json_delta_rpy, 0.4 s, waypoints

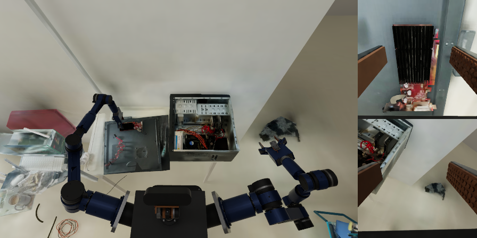R 317 -501 439, 79 2 -61, 32 -87 38, 75. L 620 425 57, 0 0 -100, 99 12 0, 75. Camera -95 -45 1366, 50 1 -86, 1 -100 -1

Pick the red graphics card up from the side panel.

{"right": {"position": {"x": -0.1, "y": 0.2, "z": -0.3}, "rotation": {"roll": 0.0, "pitch": 0.1, "yaw": 0.0}}, "left": {"position": {"x": -5.3, "y": 3.7, "z": -32.2}, "rotation": {"roll": 0.0, "pitch": 0.1, "yaw": -0.4}}}
